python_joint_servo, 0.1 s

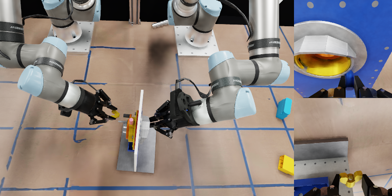R joints 89 -71 111 -128 -49 96, 540 -75 137, -2 65 -76, -99 9 10, 36. L joints -87 -114 -96 -68 40 103, 600 63 194, -6 -77 -63, -100 9 -1, 16. Camera 850 11 814, -49 6 -87, 2 100 6
right.servo_j([1.552, -1.240, 1.930, -2.234, -0.863, 1.667])
right.gripper.move(0.036)
left.servo_j([-1.522, -1.997, -1.683, -1.182, 0.704, 1.790])
left.gripper.move(0.016)

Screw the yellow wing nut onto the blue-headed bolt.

right.servo_j([1.496, -1.234, 1.735, -1.953, -0.880, 1.581])
right.gripper.move(0.000)
left.gripper.move(0.000)
